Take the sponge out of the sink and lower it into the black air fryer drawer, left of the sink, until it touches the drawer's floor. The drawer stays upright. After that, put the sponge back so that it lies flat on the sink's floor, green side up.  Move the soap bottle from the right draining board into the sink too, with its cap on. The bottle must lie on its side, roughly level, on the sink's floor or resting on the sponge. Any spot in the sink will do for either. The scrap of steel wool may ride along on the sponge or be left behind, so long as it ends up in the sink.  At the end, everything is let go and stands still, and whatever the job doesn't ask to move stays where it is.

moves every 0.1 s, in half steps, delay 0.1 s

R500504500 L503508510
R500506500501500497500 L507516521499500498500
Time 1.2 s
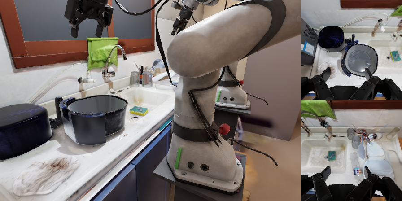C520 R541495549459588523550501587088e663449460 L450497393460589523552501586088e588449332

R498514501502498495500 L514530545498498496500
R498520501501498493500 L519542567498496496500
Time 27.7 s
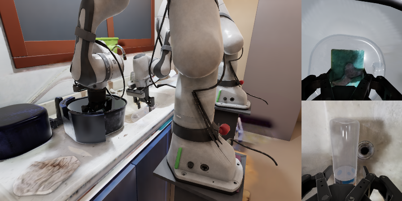C520 R491606501505599513414498551081e554446505 L441586423491599510561498579070e501430375

R533384517 L511362474494502501490
R546384523499498494500 L526360484494504501490
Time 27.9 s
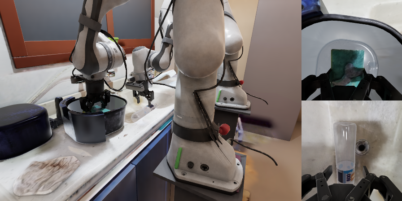C520 R491596502505599513414498551081e560440504 L440576424491599510561498579070e509427373

R556384530497498495500 L536362495
R571380546496498493500 L554368526
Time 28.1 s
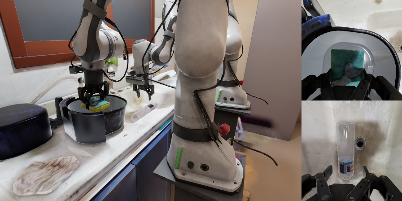C520 R492587503505599513414497551081e567435503 L440567424489599509561500579070e518424371

R581376561497496495500 L565370556
R590394568497496495500 L574400572
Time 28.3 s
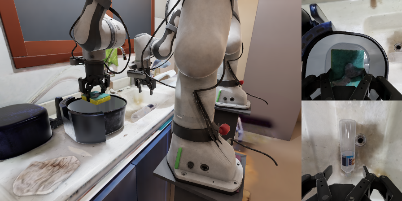C520 R495579506506599513414498552081e574431501 L441558427489599508561500579070e526423370

R590416566 L575432576
R590434561 L573458571
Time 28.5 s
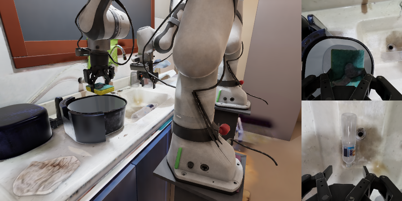C520 R499571512506599513414498551081e583427498 L445551434488599508563501578070e532422369

R569460541 L556476543499498494490
R567468542 L551484541499496494490
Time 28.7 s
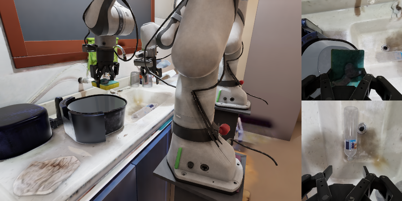C520 R504566516506599513414498551081e590424495 L450549441488599508563501578070e534422369

R570472547 L552488548497496495490
R575470558 L557490563497498495490
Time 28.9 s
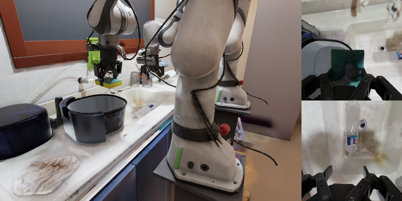C520 R508564519506599514414498551081e594423493 L452548445488599509563501578070e535422370

R562476547 L550492548496498493490
R563472548 L547494552495500494490
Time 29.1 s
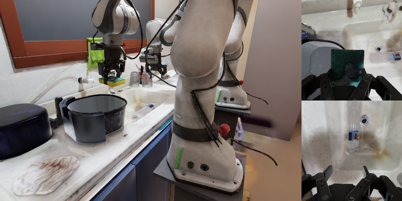C520 R512562524506599514414499551081e597423492 L456548450488599509562500578070e534422370

R565472547 L544496554495498494490
R571468555 L548496563494500497490
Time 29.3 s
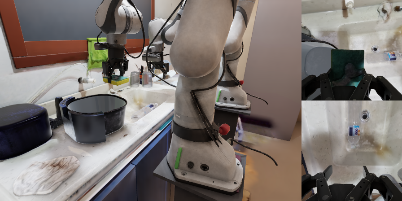C520 R516561528507599514414499551081e601422491 L459547455489599510562499578070e534423372

R561474543 L540496547494500497490
R558476542 L541498549494500497490
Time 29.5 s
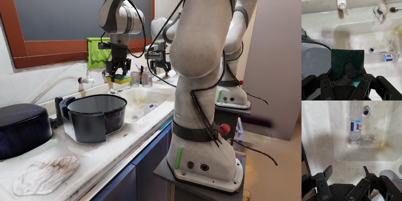C520 R520559532507599514414499551081e604422490 L462547461489599510562499578070e532423373

R559476539 L540498551494500497490
R561476545 L546500562494500497490
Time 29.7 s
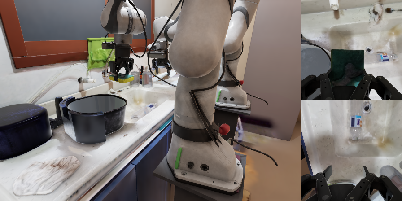C520 R523557535507599514414499551081e607422489 L464548465489599510562499578070e530423374

R551480532 L536500544494500497490
R541484524 L536506549493500495490
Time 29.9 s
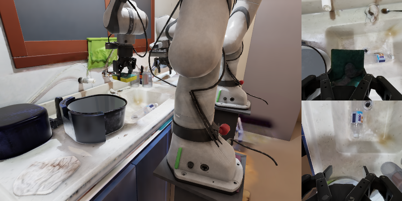C520 R527556539507599514414499551081e610422488 L467548471489599511562498578070e528423376

R532488515 L536514551492498497490
R529490512 L538518561492498497490
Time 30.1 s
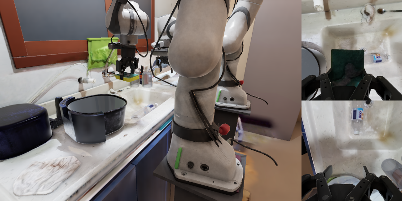C520 R529554541507599514414499551081e612422487 L470549475489599511562498578070e525424378

R525492509 L533514546492500497490
R521494505 L529528543493500495490
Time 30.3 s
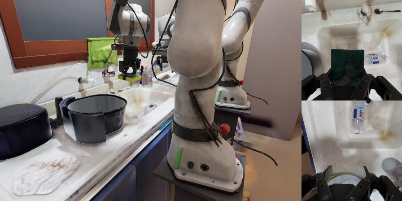C520 R530554542507599514414499551081e613422486 L473550481489599511562499578070e521425380

R517496502 L524540542492500497490
R513498500 L525552548492500497490
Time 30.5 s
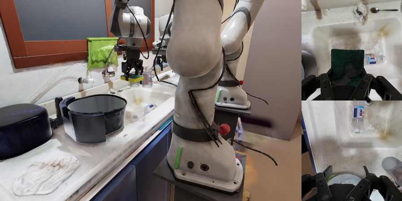C520 R531553543507599514414499551081e613422486 L475553485490599510562498578070e517427383

R513498500 L519540537495500498490
R511498499 L511552530
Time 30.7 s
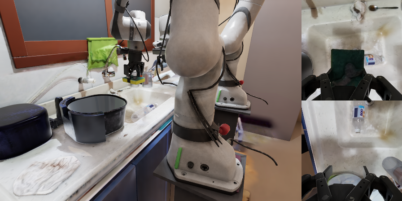C520 R531553543507599514414499551081e613422486 L477557488490599509562499578070e513429386

R506498499 L500562522
L496574522
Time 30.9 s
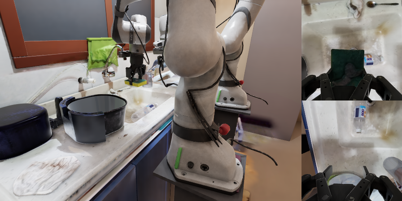C520 R532553543507599512414500550081e614422486 L479561491491599508562499578070e509431389

L496556518
L492558520
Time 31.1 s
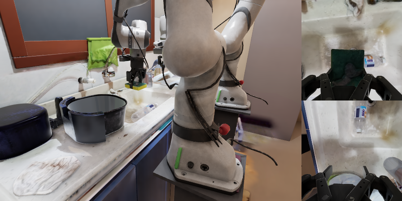C520 R532553543507599512413500550081e614422485 L479567492491599508562500578070e505434392

L485560523
L480568526
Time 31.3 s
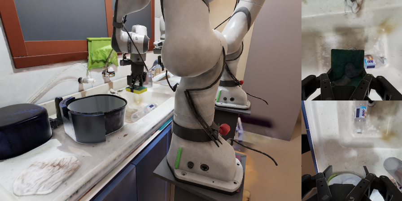C520 R532553543507599512413501550081e614422485 L480573493491599508562499578070e502437395

L484550522
L476552528
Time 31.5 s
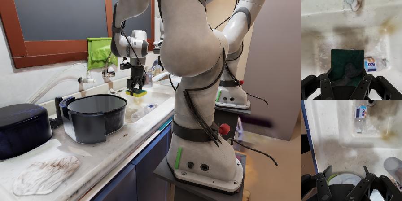C520 R532553543507599512413501550081e614422485 L479579495491599508562500578070e499440399

L466552534
L458558540
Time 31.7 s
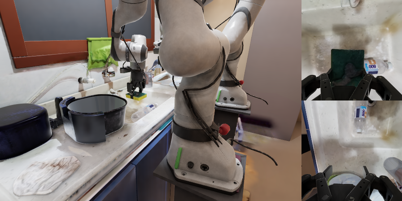C520 R532553543507599512413501550081e614422485 L478584496492599507562499578070e497444402

L463542533
L460544536
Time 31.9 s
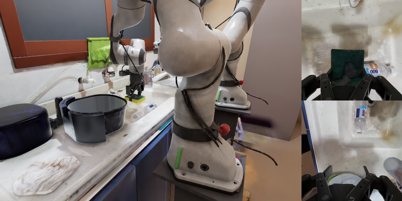C520 R532553543507599512413501550081e614422485 L476589498491599507562500578070e495448405

L451544541
L443548547
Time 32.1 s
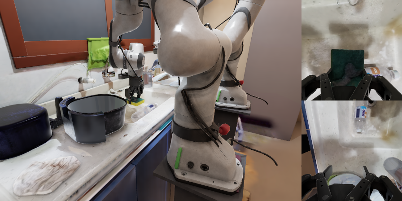C520 R532553543507599512413501550081e614422485 L474594500492599507562500578070e492452408

L453532540
L459542535
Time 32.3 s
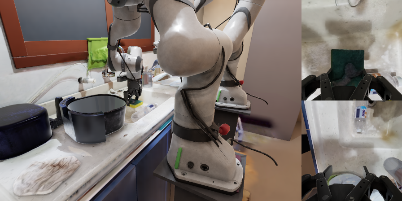C520 R532553542507599512413501550081e614422485 L471599502491599507561500579070e491456411

L466546531
L472536524
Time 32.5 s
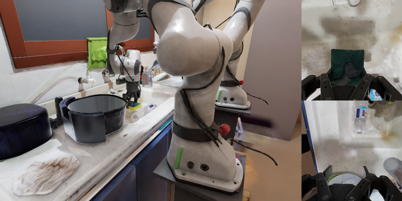C520 R532553542507599512413501550081e614422485 L469603504492599507561500579070e489460413

L477532521
L481526516
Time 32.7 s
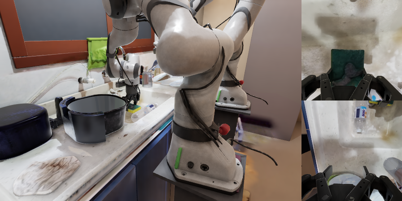C520 R532553542507599512413501550081e614422485 L468608505492599507561500579070e488464416

L482510514
L481506512
